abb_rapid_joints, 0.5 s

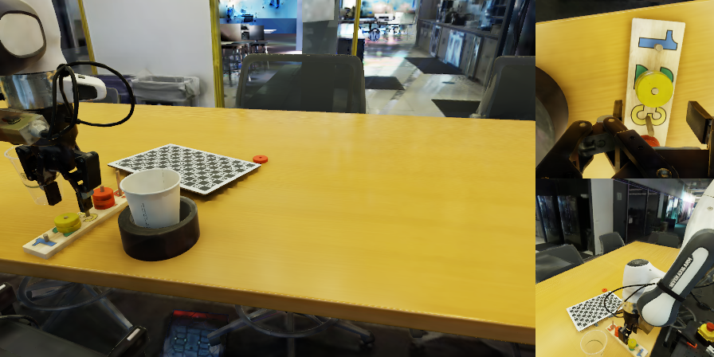R joints -3 -3 25 -161 3 159 16, 350 141 52, -1 1 -100, -6 100 1, 59. Camera -8 -364 349, 83 34 -44, 38 -93 -1
MoveAbsJ [-2.5,-3.0,24.6,-160.6,2.6,158.6,15.7], vmax, fine, tool0;
g_MoveTo 59.2;

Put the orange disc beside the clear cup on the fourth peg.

MoveAbsJ [-5.3,-1.8,20.5,-146.9,0.1,145.9,10.5], vmax, fine, tool0;
g_MoveTo 58.8;
